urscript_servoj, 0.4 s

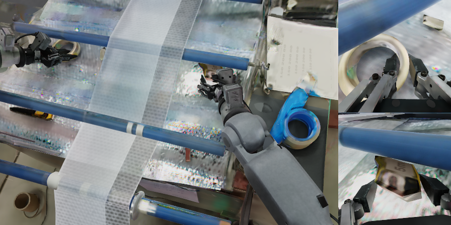R joints -21 49 -24 90 62 -24 18, 694 -105 16, 81 35 -47, 40 -92 0, 74. L joints -2 -48 21 -33 -29 12 60, 725 398 6, 55 -52 -65, -68 -74 1, 19. Camera 196 -168 822, 39 20 -90, 19 -97 -13
servoj([-0.3601, 0.8555, -0.4136, 1.5674, 1.0838, -0.4246, 0.3065]) # right
rq_move(42) # right
servoj([-0.0319, -0.8403, 0.3607, -0.5685, -0.5020, 0.2065, 1.0525]) # left
rq_move(200) # left

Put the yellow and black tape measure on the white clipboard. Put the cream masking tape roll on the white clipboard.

servoj([-0.3740, 0.7310, -0.3925, 1.7340, 1.1489, -0.5282, 0.2974]) # right
rq_move(162) # right
servoj([0.1541, -0.6276, 0.2673, -1.0506, -0.6388, 0.5121, 0.8543]) # left
rq_move(255) # left
